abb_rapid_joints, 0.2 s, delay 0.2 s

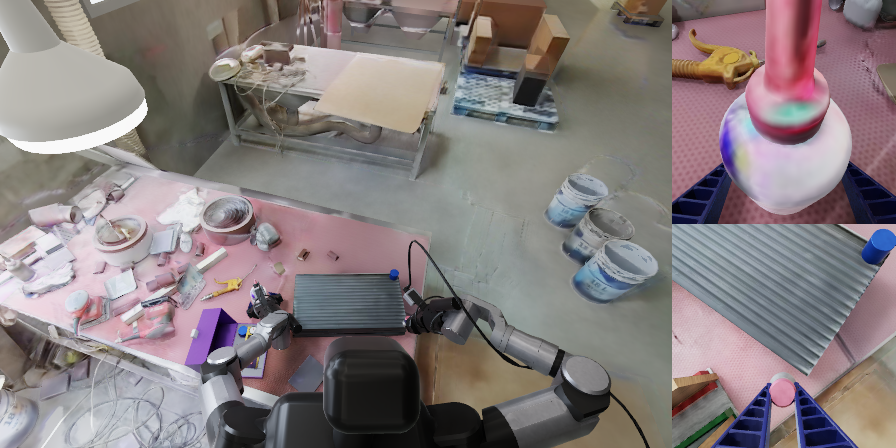R joints -58 -96 56 -127 -83 47 -74, 385 -236 216, 42 32 -85, 60 -80 0, 20. L joints -49 36 -64 -63 -7 60 -17, 572 332 25, 74 45 -50, 52 -85 1, 84. Camera -73 43 1234, 66 -3 -75, -2 -100 2
T_ROB_R: MoveAbsJ [-57.6,-95.8,55.6,-126.7,-83.0,46.6,-74.2], vmax, fine, tool0;
T_ROB_R: g_MoveTo 19.6;
T_ROB_L: MoveAbsJ [-48.8,36.4,-64.1,-62.5,-7.4,60.1,-16.9], vmax, fine, tool0;
T_ROB_L: g_MoveTo 83.5;

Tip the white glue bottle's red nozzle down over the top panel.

T_ROB_R: g_MoveTo 5.5;
T_ROB_L: MoveAbsJ [-48.8,36.3,-64.1,-62.3,-7.4,60.3,-16.9], vmax, fine, tool0;
T_ROB_L: g_MoveTo 45.5;
